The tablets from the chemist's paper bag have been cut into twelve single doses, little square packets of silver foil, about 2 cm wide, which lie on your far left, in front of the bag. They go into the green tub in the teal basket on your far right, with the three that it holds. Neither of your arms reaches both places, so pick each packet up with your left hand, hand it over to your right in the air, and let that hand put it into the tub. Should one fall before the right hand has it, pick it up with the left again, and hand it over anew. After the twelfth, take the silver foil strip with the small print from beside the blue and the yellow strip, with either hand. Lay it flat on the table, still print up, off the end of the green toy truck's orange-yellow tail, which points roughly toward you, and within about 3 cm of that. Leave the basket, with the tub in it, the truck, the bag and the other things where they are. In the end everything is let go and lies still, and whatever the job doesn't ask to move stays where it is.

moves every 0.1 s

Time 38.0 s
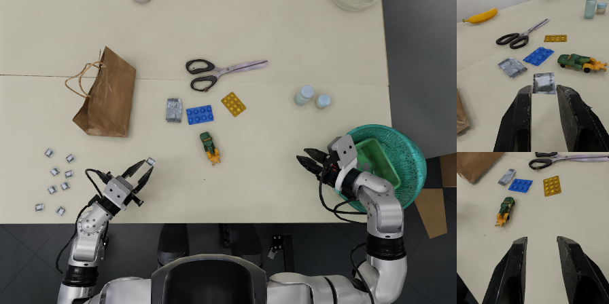C580 R550675280435555552574531559022e580653214 L463689274561522576576511436019e432676193

R433510491483482523500 L581485507518506494490
R436508492483482522500 L581483505519506494490
R443509493483483519500 L576483502517506495504
R448510492483484517500 L571484500515506496500
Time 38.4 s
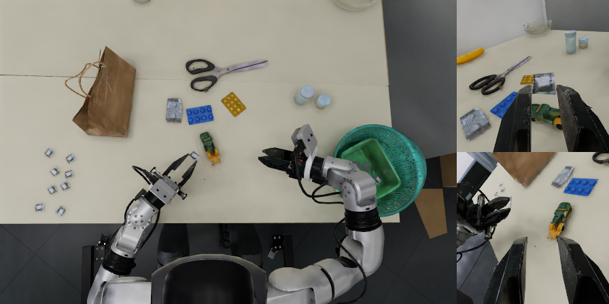C580 R525677279412540525546560565022e575660227 L492685278566500575574519435019e444687200

R456510495488488511500 L557489499510504498490
R461510497492492507500 L548489498507503499490
R470508499496496503500 L529492497504502499504
R475506500498498502500 L516493497502502499500
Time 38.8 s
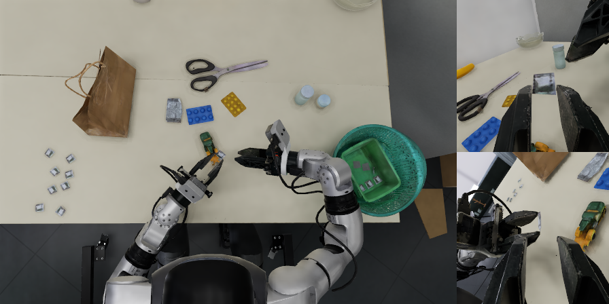C580 R514681279408535515536569563022e570665234 L505683278567495574573522435019e451691205

R481503500 L507494497502502499490
R482502500 L506493498502502499490
R485499500 L506491498503502499504
R486498499 L505491498503502499500
